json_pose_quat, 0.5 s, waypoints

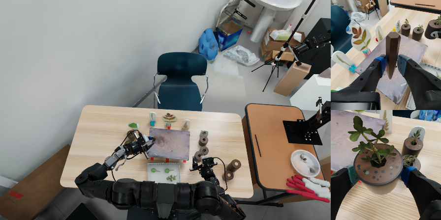R 284 -201 124, 88 26 -40, 28 -96 -1, 58. L 317 74 261, 54 -76 -36, -84 -53 -13, 17. Camera -124 15 1309, 52 0 -85, 4 -100 2
{"right": {"position": [0.284, -0.201, 0.124], "rotation": [0.082, -0.827, -0.117, -0.543], "gripper": 0.058}, "left": {"position": [0.317, 0.074, 0.261], "rotation": [0.226, 0.704, -0.427, 0.521], "gripper": 0.017}}

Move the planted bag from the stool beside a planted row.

{"right": {"position": [0.275, -0.239, 0.078], "rotation": [0.050, -0.839, -0.070, -0.538], "gripper": 0.044}, "left": {"position": [0.317, 0.073, 0.260], "rotation": [0.225, 0.706, -0.426, 0.519], "gripper": 0.000}}
